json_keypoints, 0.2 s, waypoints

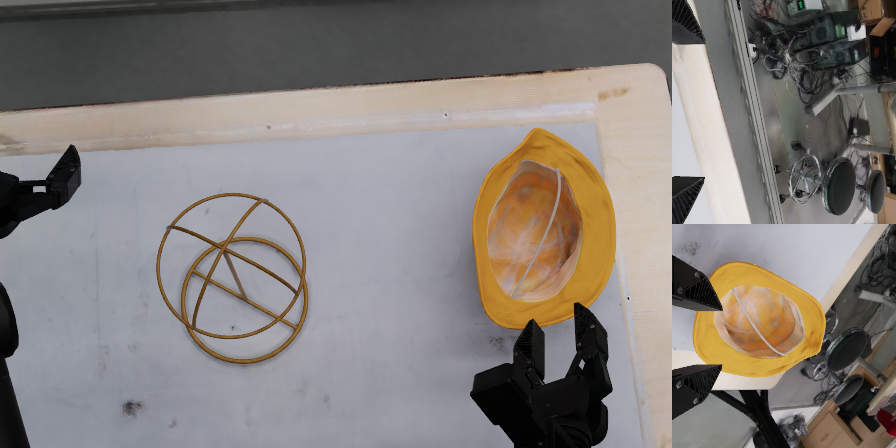R 322 -251 146, 80 -22 -56, 18 -80 57, 51. L 575 328 161, 76 -22 -61, -28 -96 1, 108. Camera 153 11 1203, 27 -2 -96, -7 -100 0
{"right": {"points": [226.5, -224.8, 213.3, 316.0, -222.5, 125.9, 328.9, -279.2, 166.2]}, "left": {"points": [484.0, 354.8, 234.5, 557.2, 266.3, 161.5, 592.7, 389.3, 160.4]}}

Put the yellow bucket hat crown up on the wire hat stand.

{"right": {"points": [219.7, -194.8, 201.6, 309.0, -199.9, 114.3, 321.7, -252.6, 158.2]}}
